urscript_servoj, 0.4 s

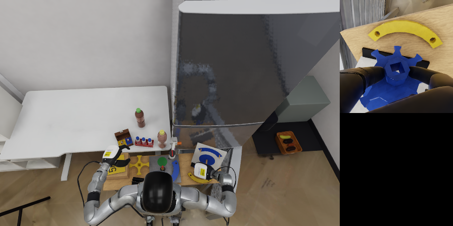R joints 24 -72 -3 0 -112 -40 -51, 207 -269 23, 25 -18 -95, 14 98 -14, 35, tips -19 96 190, -19 145 197, -18 100 111, -38 101 108, -57 105 101. L joints 43 56 20 -12 5 -25 -6, 261 217 145, 28 -70 -66, 96 13 27, 53, tips 10 88 195, 11 156 199, 12 102 112, 31 108 109, 50 113 101. Camera -126 -32 1278, 53 0 -85, 4 -100 2
servoj([0.4193, -1.2489, -0.0485, 0.0066, -1.9597, -0.7065, -0.8953]) # right
rq_move(168) # right
set_thumb([-0.019, 0.096, 0.190]) # right
set_index([-0.019, 0.145, 0.197]) # right
set_middle([-0.018, 0.100, 0.111]) # right
set_ring([-0.038, 0.101, 0.108]) # right
set_little([-0.057, 0.105, 0.101]) # right
servoj([0.7584, 0.9858, 0.3562, -0.2025, 0.0880, -0.4380, -0.1051]) # left
rq_move(124) # left
set_thumb([0.010, 0.088, 0.195]) # left
set_index([0.011, 0.156, 0.199]) # left
set_middle([0.012, 0.102, 0.112]) # left
set_ring([0.031, 0.108, 0.109]) # left
set_little([0.050, 0.113, 0.101]) # left

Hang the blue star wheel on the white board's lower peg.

servoj([0.3421, -1.3328, 0.1041, 0.0980, -1.9076, -0.5804, -0.9069]) # right
rq_move(255) # right
rq_move(107) # left
set_thumb([0.010, 0.089, 0.194]) # left
